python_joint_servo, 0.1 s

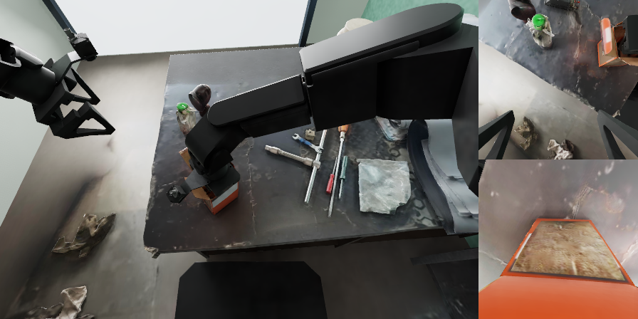R joints -72 -1 111 -82 -57 36 63, 426 85 67, 0 -1 -100, 78 63 -1, 4. L joints 90 -73 -104 107 81 -20 -51, 500 299 244, 24 -34 -91, -82 -57 0, 91. Torso joints 63. Base. Camera 217 27 548, 50 1 -86, 0 -100 -2
right.servo_j([-1.257, -0.017, 1.940, -1.435, -0.994, 0.629, 1.093])
right.gripper.move(0.004)
left.servo_j([1.574, -1.270, -1.822, 1.864, 1.410, -0.348, -0.886])
left.gripper.move(0.091)
torso.move(0.063)
base.move(0.000, 0.000, 0.000)

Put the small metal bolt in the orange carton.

right.servo_j([-1.255, -0.017, 1.940, -1.426, -0.991, 0.629, 1.089])
right.gripper.move(0.019)
left.gripper.move(0.092)
base.move(0.000, 0.000, 0.001)
